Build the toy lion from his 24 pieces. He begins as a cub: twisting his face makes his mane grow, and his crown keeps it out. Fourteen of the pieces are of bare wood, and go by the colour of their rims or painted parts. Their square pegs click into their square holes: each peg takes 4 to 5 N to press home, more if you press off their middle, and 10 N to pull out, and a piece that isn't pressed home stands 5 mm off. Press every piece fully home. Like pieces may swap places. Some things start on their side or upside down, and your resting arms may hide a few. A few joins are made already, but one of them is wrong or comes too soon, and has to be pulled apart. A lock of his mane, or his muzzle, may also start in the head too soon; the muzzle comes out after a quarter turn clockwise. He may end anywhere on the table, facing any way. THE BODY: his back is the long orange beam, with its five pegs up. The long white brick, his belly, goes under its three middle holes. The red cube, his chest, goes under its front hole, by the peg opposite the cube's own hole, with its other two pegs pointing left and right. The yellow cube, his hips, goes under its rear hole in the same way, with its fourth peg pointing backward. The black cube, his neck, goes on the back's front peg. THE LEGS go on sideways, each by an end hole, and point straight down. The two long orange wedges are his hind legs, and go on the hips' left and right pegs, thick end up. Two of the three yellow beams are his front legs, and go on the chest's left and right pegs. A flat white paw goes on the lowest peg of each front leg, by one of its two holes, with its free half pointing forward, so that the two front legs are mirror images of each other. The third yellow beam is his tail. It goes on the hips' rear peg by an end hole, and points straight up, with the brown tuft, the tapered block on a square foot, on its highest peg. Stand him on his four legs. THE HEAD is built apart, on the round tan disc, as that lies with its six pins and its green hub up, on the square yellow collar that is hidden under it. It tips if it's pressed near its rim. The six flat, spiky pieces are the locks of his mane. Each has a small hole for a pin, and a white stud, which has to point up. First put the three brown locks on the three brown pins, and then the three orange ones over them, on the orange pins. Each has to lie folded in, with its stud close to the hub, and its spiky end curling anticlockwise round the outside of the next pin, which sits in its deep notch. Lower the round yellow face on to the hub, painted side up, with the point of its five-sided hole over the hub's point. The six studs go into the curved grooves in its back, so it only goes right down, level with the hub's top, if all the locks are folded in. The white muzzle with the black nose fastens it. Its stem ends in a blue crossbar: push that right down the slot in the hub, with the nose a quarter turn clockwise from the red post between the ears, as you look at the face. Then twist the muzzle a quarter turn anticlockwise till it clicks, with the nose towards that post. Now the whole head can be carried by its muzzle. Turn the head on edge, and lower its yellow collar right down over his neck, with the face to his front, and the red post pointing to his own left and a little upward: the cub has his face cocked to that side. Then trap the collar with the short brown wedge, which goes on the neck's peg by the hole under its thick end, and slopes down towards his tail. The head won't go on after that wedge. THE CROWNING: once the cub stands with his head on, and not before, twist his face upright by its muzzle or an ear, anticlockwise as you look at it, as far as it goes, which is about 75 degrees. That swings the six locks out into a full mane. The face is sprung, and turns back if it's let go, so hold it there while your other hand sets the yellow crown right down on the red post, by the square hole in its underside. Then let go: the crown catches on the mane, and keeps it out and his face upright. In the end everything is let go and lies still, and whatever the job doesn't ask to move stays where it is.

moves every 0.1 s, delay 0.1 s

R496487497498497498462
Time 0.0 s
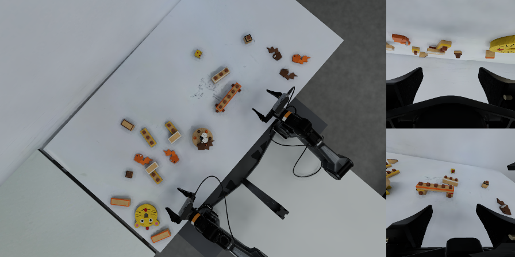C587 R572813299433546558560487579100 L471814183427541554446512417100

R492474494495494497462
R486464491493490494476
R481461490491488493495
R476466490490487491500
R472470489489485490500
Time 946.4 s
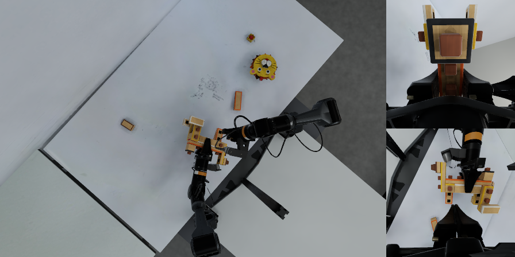C587 R536784253459591492410462522000 L516794256521520596536407511031

R501516483498502493500 L498516497493499498490
R500516489499502494500 L498516497493499498490
R498518493500502494500 L498516497493499498490
R497519496500502495500 L499514497494499498490
R496521497501503495500 L499510498496499498490
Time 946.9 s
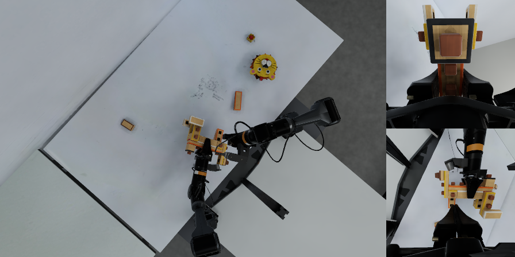C587 R537785247461592490410465524000 L516796255521523595535407514031

R496523497501503494500 L499505499
R497525497501503494500 L499502500
R499523498501502494500
R500520498501502495500
R500518498501501495500
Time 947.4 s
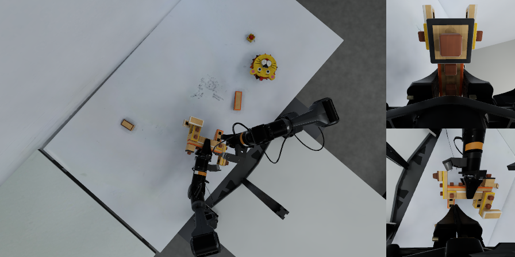C587 R536788247462592490410465526000 L516798255521524595534407516031

R500517499501501495500
R500517499501501495500
R501517499501501495500
R501517499501501495500
R501517499501501495500
R500516499501501495500
R500516499501501495500
R501513499501501496500
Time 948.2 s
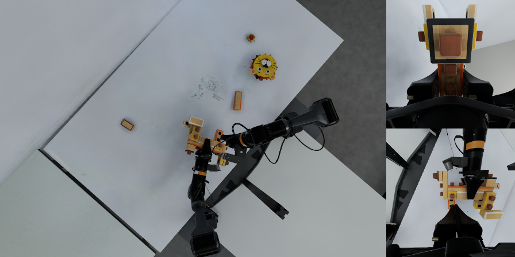C587 R536789246463592491410466526000 L516798255521525595534407517031

R501511499501501496500
R501510499501501496500
R500510500501500497500
R501510500501500497500
R501509500501500497500
R501509500500500497500
R501509500500500497500
R501509500501500497500
R501509499501500497500
R501509500501500497500
R501509500501500497500
R501510500501500497500
R501509500500500497500
R501509500500500497500
R501509500501500497500
R503503506502500496500
R506497512503500496500
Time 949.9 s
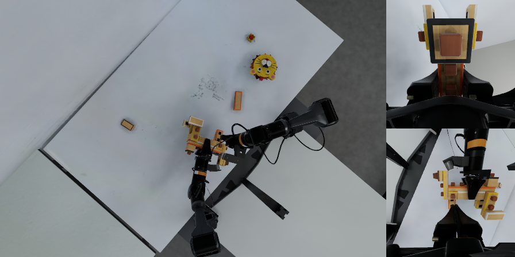C587 R536790246463593491409467526000 L516798255521525595534407517031

R506507522505499493540
R505519531507499491540
R504522528506499492538
R505529528506498490518
R506534530506498489505
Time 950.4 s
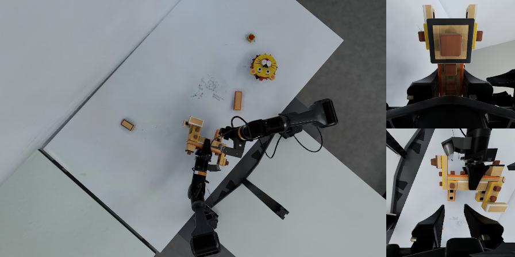C587 R537792257469595497408470524048 L516798255521525595534407517031

R506537533506498488500
R509538534505498488500
R511537533504497489500
R512537533503497489500
R515536532502497488500
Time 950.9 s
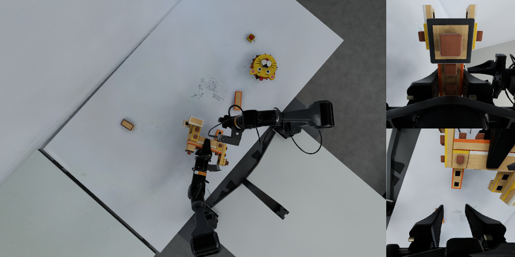C587 R539802270479598504404479520048 L516798255521525595534407517031

R518536532502497488500
R520535530501497488500
R522535528499497488500
R523533525499498489500
R522530521498498490500
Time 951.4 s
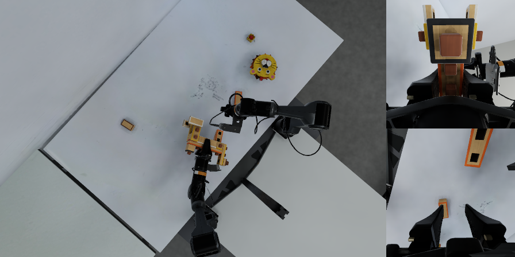C587 R546813283491599506402490517048 L516798255521525595534407517031

R519525515498498491500
R516523511497498492500
R514522507497499493500
R513520505497499494500
R512518503497500495500
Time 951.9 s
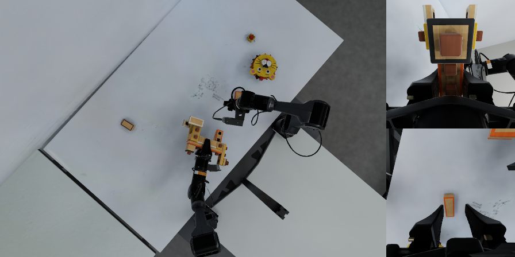C587 R552820290498600506401497515048 L516798255521525595534407517031

R511516502497500495500
R510516501497500495500
R510516500497500495500
R510516500497500495500
R510514499497500496500
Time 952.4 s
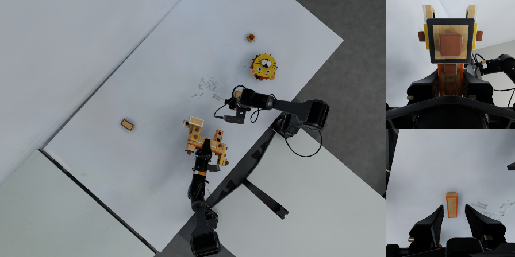C587 R554823292500600505401499514048 L516798255521525595534407517031

R508511498497500496500
R507510497497500496500
R506508497497500496500
R506508497497500496500
R506508497497501497500
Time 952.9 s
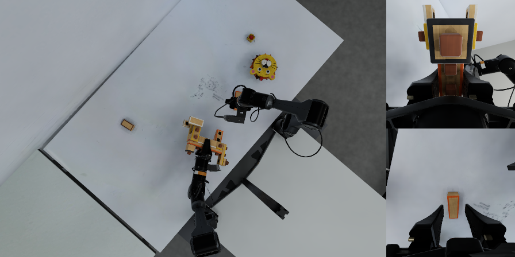C587 R555824293501600505401500513048 L516798255521525595534407517031

R506508497498501497500
R505508496498501497500
R506508496497501497500
R506507496497501496500
R506507496497501496500
R506507496497501497500
R505507496498501497500
R505508496498501497500
R506507496497501497500
R506507496497501496500
R506507496498500496500
R506507496498501497500
R505507496498501497500
R506507497498501497500
R506507496497501496500
R506507496497501496500
R506507496498501497500
R505507496498501497500
R505507496498501497500
R506507496497501496500
R505506496497500497500
R502502496497500499500
R500501496
R500501496
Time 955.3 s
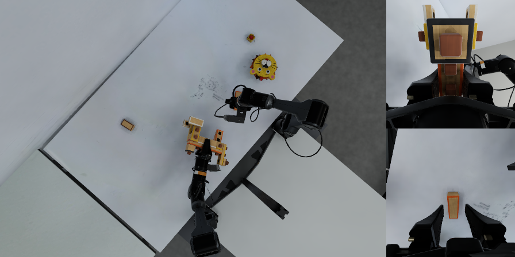C587 R555825293501600504401500513048 L516798255521525595534407517031

R501501497
R502502497
R503503497
R503503497
R503503497
R502502497
R503503497
R503502497
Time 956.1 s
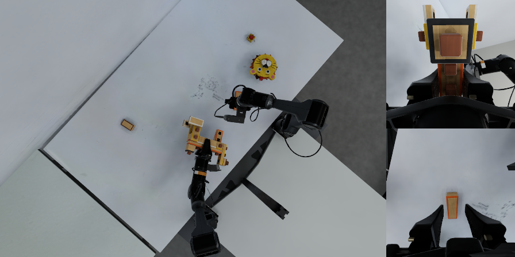C587 R554824293500600504401499513048 L516798255521525595534407517031

R503502498
R503503498
R503503498
R503502498
R503502498
R503502498
R503503498
R503502498
R503502498
R503502498
R502502498
R502502498
R502502499
R502502499
R502502498
R502502498
R502503498
R503511498
R503518498499499499500
R504523498
R504522498
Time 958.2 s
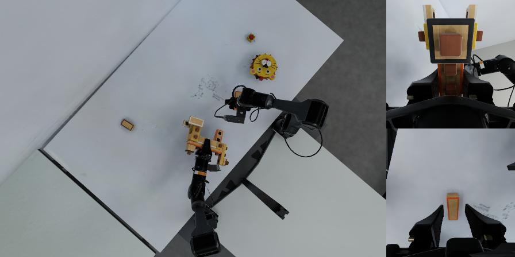C587 R554826292500600503401499513048 L516798255521525595534407517031

R503518498
R503516498
R503513498
R504513498
R504514498
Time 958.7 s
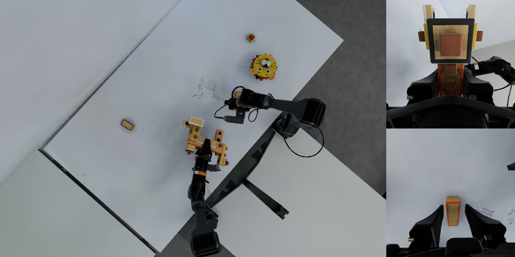C587 R554831292499600503401499512048 L516798255521525595534407517031

R505513498
R505512498
R504512498
R504511498
R504509498
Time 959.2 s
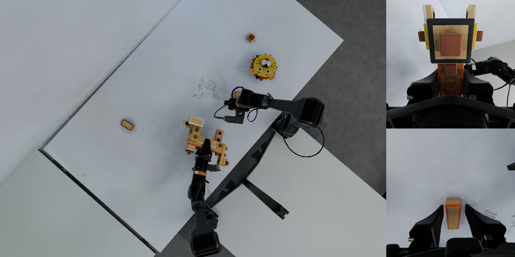C587 R554833292499600503401499512048 L516798255521525595534407517031

R505507498
R505507497
R505507497
R505506497
R505506497
R505506497
R505506497
R505506497
R505506497
R504505498
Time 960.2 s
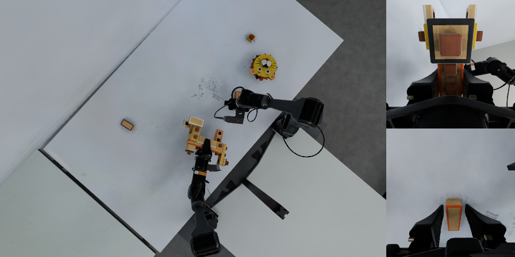C587 R555834292500600503401499512048 L516798255521525595534407517031

R502503499
hold
hold
hold
R500500500500500500460
